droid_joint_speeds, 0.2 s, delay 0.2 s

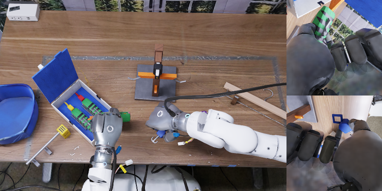R joints -4 -64 -66 -150 -29 -13 51, 355 -14 196, 6 -20 -98, -78 -63 8, 21, tips -70 -146 225, -69 -177 227, -35 -148 128, -15 -150 123, 1 -156 118. L joints 37 66 86 -141 120 70 -46, 417 163 172, 56 30 -78, 81 1 59, 27, tips -57 152 220, -57 188 220, -27 155 120, -5 155 118, 13 161 109. Camera 53 51 1195, 40 -1 -92, -1 -100 0

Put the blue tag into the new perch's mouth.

[-0.36, 0.13, -0.22, -0.13, -0.97, -0.67, -0.12, 1.00, 0.000, 0.000, 0.000, 0.000, 0.000, 0.000, 0.000, 0.000, 0.000, 0.000, 0.000, 0.000, 0.000, 0.000, 0.000, 0.00, 0.00, 0.00, 0.00, 0.00, 0.00, 0.00, 1.00, 0.000, 0.000, 0.000, 0.000, 0.000, 0.000, 0.000, 0.000, 0.000, 0.000, 0.000, 0.000, 0.000, 0.000, 0.000]
